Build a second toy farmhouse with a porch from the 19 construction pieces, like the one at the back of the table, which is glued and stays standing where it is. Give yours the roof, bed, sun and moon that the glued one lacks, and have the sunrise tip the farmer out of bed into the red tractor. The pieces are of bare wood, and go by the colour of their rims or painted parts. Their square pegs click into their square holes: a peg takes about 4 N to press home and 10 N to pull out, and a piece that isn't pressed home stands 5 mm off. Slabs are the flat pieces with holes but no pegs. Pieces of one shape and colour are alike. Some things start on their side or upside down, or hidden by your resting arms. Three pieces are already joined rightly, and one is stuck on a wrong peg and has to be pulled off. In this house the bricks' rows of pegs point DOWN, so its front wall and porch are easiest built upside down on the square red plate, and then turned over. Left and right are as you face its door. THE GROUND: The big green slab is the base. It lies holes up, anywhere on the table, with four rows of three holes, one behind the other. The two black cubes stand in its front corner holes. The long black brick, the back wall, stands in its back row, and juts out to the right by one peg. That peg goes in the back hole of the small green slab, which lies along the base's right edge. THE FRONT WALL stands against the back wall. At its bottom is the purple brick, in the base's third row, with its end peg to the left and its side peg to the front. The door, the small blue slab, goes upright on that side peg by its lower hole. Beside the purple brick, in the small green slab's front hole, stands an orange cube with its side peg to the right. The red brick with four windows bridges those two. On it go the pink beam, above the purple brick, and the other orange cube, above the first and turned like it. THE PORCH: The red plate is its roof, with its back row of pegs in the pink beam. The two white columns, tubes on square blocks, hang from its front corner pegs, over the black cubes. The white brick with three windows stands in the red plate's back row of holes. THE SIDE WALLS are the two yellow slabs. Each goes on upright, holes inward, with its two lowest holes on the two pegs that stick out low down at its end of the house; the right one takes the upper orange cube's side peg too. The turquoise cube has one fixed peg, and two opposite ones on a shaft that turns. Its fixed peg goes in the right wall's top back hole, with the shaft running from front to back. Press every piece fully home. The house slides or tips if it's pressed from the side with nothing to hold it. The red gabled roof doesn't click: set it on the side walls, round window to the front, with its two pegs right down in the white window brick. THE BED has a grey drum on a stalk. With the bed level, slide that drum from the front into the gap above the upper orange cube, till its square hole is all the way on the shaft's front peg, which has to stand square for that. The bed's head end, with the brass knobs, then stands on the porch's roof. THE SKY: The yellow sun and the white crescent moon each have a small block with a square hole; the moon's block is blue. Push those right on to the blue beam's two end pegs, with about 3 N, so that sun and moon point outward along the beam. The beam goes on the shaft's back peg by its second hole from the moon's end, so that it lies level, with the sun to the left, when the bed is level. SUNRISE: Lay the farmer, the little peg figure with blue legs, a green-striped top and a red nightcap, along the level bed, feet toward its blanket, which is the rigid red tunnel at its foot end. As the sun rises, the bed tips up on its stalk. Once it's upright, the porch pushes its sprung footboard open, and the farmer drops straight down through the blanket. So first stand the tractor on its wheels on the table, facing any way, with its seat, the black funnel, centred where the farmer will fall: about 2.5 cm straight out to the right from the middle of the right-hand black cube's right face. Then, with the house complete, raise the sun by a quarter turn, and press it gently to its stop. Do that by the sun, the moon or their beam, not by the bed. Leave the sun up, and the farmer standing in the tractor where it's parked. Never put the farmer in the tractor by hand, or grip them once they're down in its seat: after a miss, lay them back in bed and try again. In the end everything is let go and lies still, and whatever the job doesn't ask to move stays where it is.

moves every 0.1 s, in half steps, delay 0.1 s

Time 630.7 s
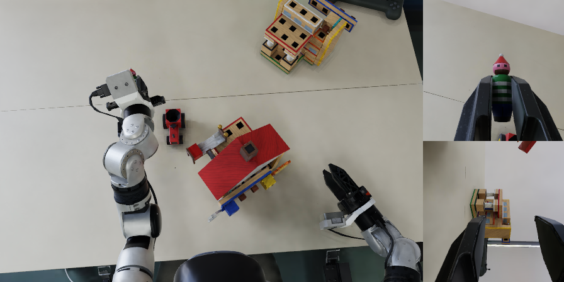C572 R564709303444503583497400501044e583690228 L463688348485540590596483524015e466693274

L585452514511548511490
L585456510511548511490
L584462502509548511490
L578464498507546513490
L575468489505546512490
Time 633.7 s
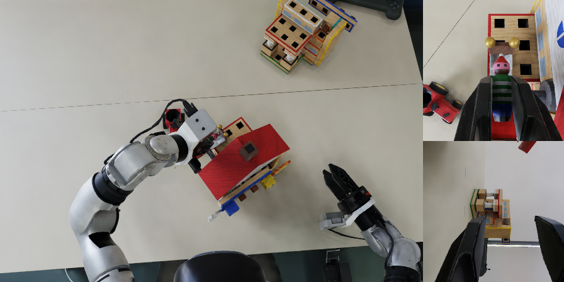C572 R564709303444503583497400501044e583690228 L501699317555573539557501418015e448677274

L503474508505498490490
L505472508505498490490
L503474510505498492490
L501476508505498492490
L502484506504498494490
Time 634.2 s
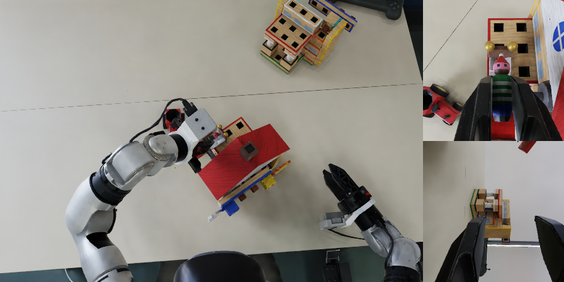C572 R564709303444503583497400501044e583690228 L502697317557571541557501418015e448675274

L502490502
L500496502
hold
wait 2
L502502500498502504490
L504502502493502508490
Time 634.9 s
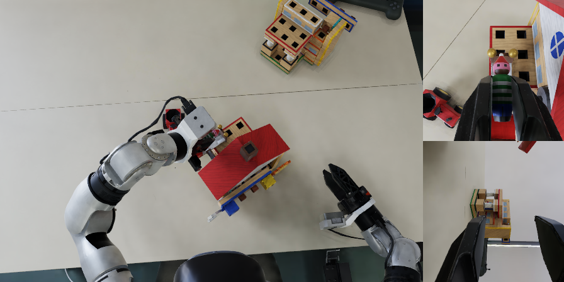C572 R564709303444503583497400501044e583690228 L502696318558570542557501418015e448674274

L504506502491502509490
L502510502491500511490
L500510500495500508490e500476502
L498510500498500506490e494478498
L500510498
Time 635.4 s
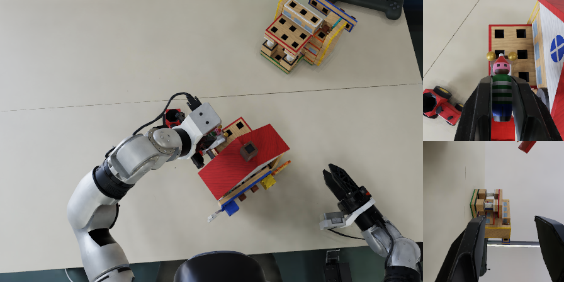C572 R564709303444503583497400501044e583690228 L502696318555574539557501418015e449671275

L504512496
L502506500
L500504500
hold
hold
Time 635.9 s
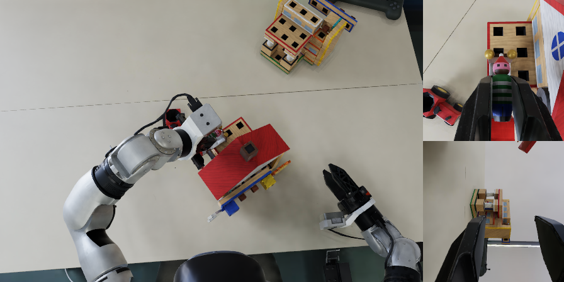C572 R564709303444503583497400501044e583690228 L503697318555575538556500417015e449670275

hold
L498504498498500502490
L498506498498498504490
L498510500
L500512498
L502514498
L502516500e494496498
L502516500e494494498
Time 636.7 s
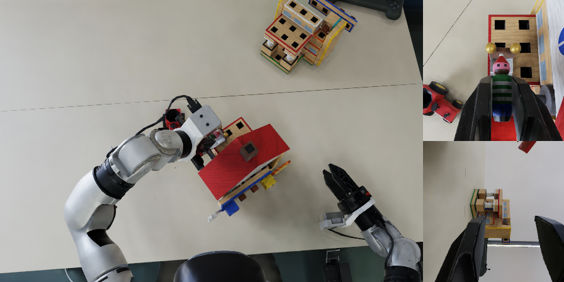C572 R564709303444503583497400501044e583690228 L502700318553576538558500418015e449671275

L504516496
L506512498
L502514498
L502512498
L502510498
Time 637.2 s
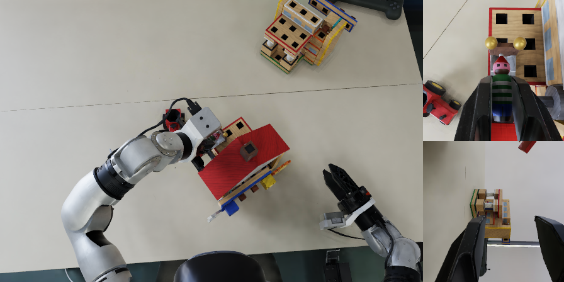C572 R564709303444503583497400501044e583690228 L502703318553576537558499419015e448671274

L502504500
hold
hold
hold
L502500500502502500514
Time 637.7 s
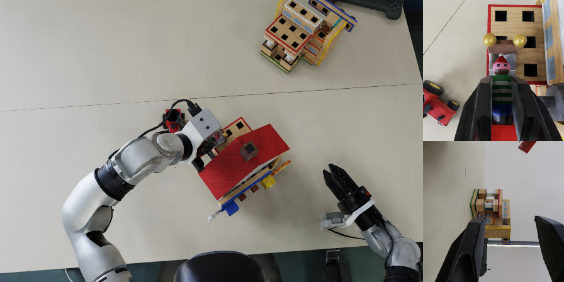C572 R564709303444503583497400501044e583690228 L503704318553576537558499418015e448672274

L500500500500502500514
L500500500500502500511
hold
hold
hold
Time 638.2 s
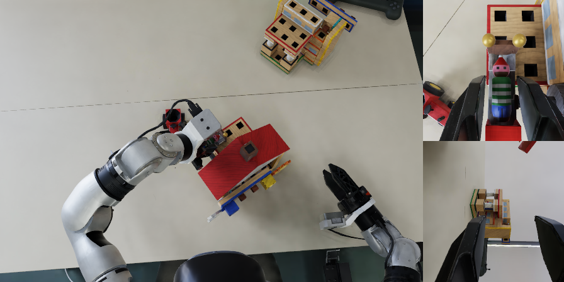C572 R564709303444503583497400501044e583690228 L503704318553576537557500418028e447672274

hold
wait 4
L490484493
L479468484
L474456476
L478452472
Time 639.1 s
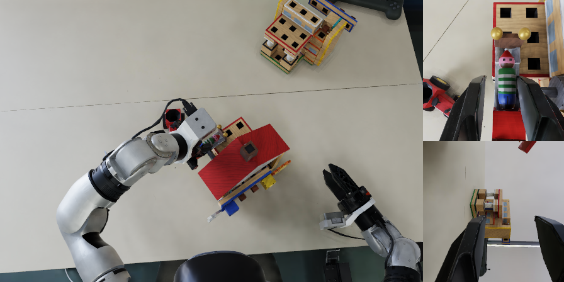C572 R564709303444503583497400501044e583690228 L499701317552576538558501419028e446670273

L490470479
L497486486
L505496492
L504498494
L502498496
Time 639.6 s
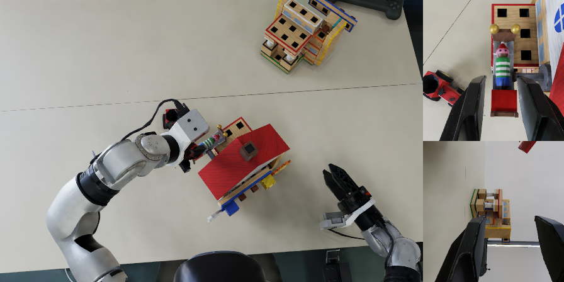C572 R564709303444503583497400501044e583690228 L497697315553576538558501418028e443668272

L502498496
L502498496
hold
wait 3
L472500496
L442500492
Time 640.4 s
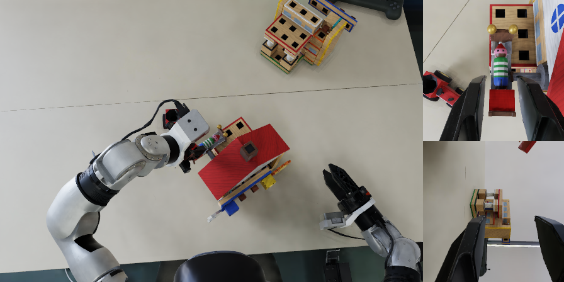C572 R564709303444503583497400501044e583690228 L496696314554576536557498418028e441668270

L420500494
L422510496506492500540
L422520498510484497540
L452516498510488497531
L467508506516484495512
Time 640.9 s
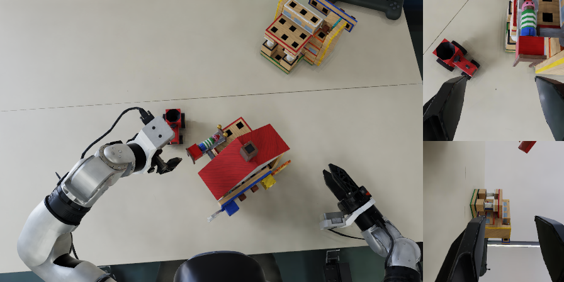C572 R564709303444503583497400501044e583690228 L480699312551575541563500422065e432668260

L473512508521476491500
L461524507521466490500
L471518510525466488500
L479516514527466488500
L477522514525464488500
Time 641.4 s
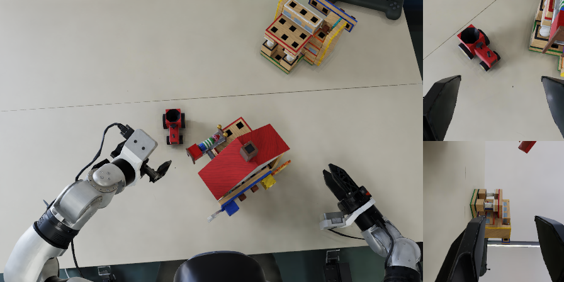C572 R564709303444503583497400501044e583690228 L472705313543565563579506439073e427673249

L481522517525464488500
L481526517525462488500
L486526521527464490500
L490528521527464490500
L492532521525464492500
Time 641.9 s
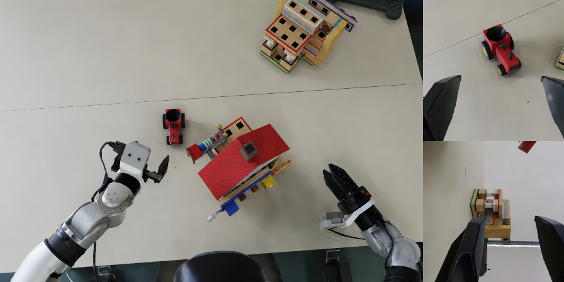C572 R564709303444503583497400501044e583690228 L469711316530551581592506462073e427681244

L497538518523464494500
L499540520523462494500
L497542520520460495500
L505542520520462495500
L510544521520462495500
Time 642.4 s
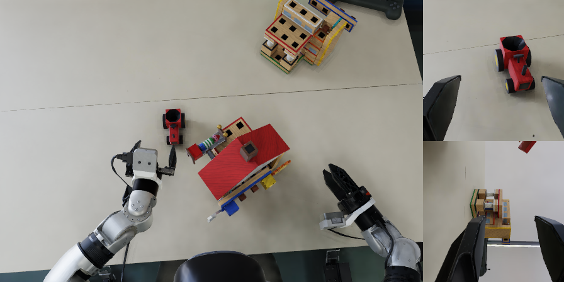C572 R564709303444503583497400501044e583690228 L471718321509534594599501490073e435697245

L519540519514476499500
L521534516506488502500
L519526513502498506500
L523520510
L522518506
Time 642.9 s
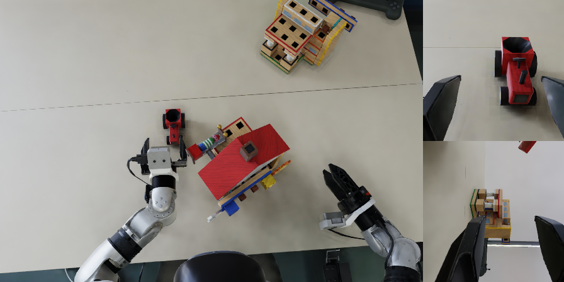C572 R564709303444503583497400501044e583690228 L474724327495527596600499505073e445706248

L522516504
L522514504
L522514504
L520512503
L518512501502502502500
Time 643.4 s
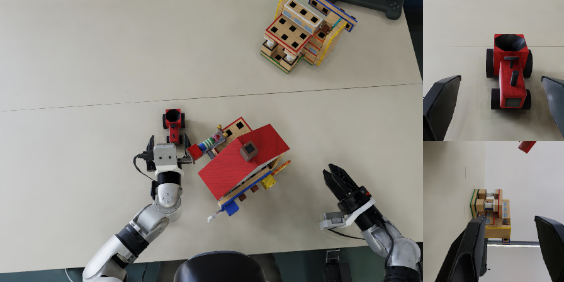C572 R564709303444503583497400501044e583690228 L477726329495527596600500506073e448707250

L516508497
L512506495
L510504495
L510504495
L510504495
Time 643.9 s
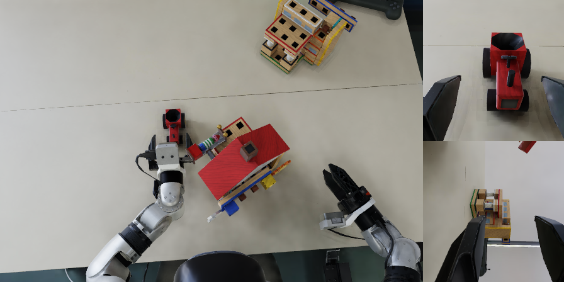C572 R564709303444503583497400501044e583690228 L477727330494527596600500506073e450708251

L513502493
L510502495
L506502496
L504502496
hold
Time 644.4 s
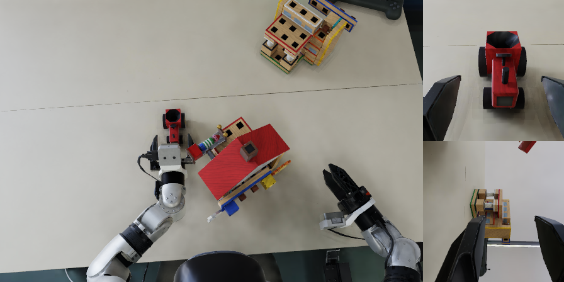C572 R564709303444503582497400501044e583690228 L479727329495526596600501505073e450708251

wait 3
L503504516
L504508532502500496500
L498510530
L490508529
L488504529
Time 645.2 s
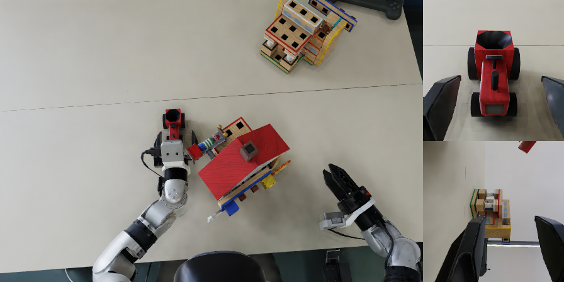C572 R564709303444503582497400501044e583690228 L481729332497526597600499504073e453708253

L490504525
L490504521
L492502521
L492500523
L490500521
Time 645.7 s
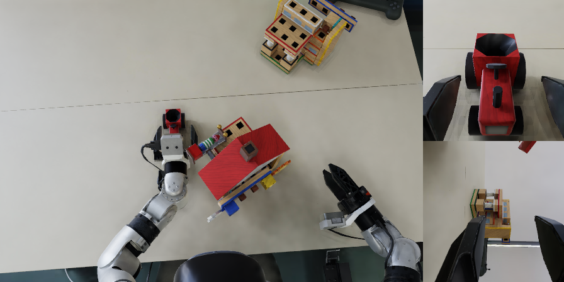C572 R564709303444503582497400501044e583690228 L480730337497526597600499504073e455708255

L490502521
L492500521
L493500516
L493498510502498502466
L493496508502498502466
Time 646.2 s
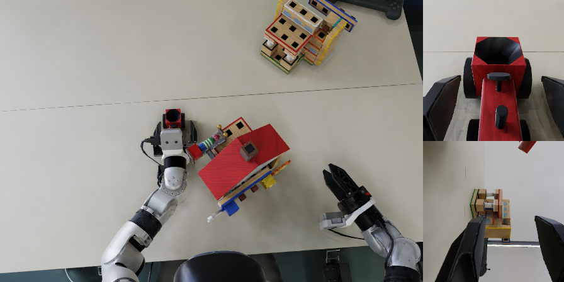C572 R564709303444503582497400501044e583690228 L480731339496526597600499504060e457707257

L496496506502500502479
L498496506500500500487
L498496506500500500487
L496496506500498500487
L496496504
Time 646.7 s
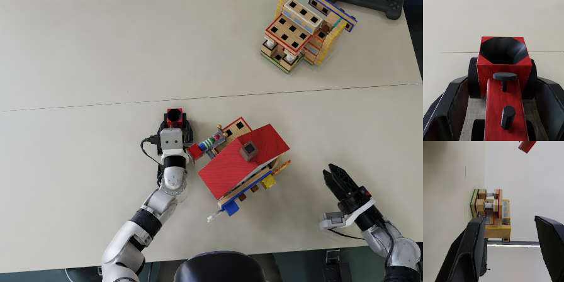C572 R564709303444503582497400501044e583690228 L480731340496526597600500504054e457707257

L496496502
hold
hold
hold
hold
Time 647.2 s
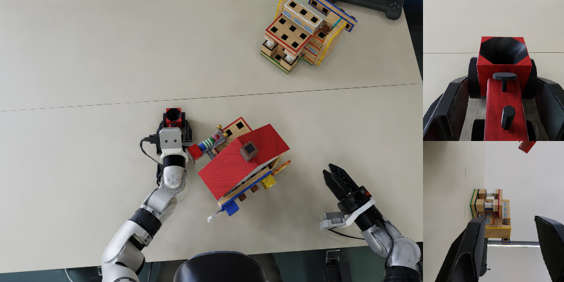C572 R564709303444503582497400501044e583690228 L479731340496526596600499505054e457707258

hold
hold
hold
hold
L500474500
L500448498
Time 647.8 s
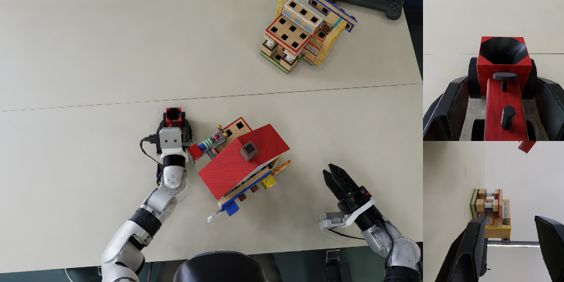C572 R564709303444503582497400501044e583690228 L479730340496526596600499505054e456706258

L474452500503496514490
L448472502504490526490
L450492502504488524490
L452484500503504516490
L444478500501518510490
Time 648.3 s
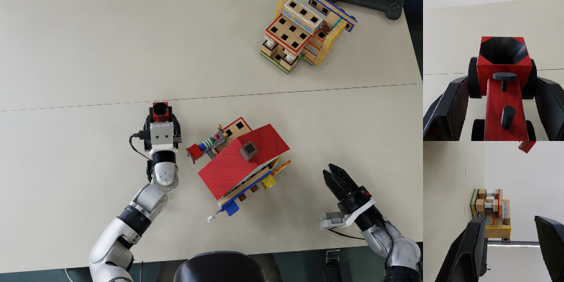C572 R564709303444503582497400501044e583690228 L470723341489522597599512509054e449703257

L452482498500516506490
L486490495496524494490
L499492492493534487490
L495488488493540489490
L503488484493544489490
